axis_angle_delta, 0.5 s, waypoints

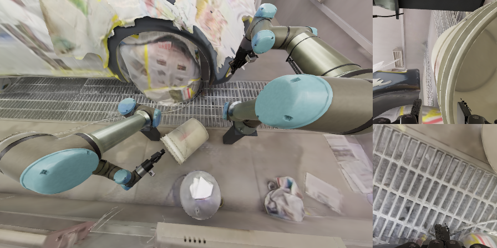R 308 -272 637, 8 8 -99, -38 92 4, 0. L -211 214 328, 75 -65 -17, -12 12 -99, 40. Camera -352 5 1147, 43 4 -90, 5 -100 -2

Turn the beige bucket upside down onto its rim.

right position: -0.7 2.4 -2.3; rotation: -0.13 0.74 0.66 3.6; gripper: 0.0
left position: -0.4 -0.5 0.8; rotation: 0.71 0.64 0.29 6.9; gripper: 3.9
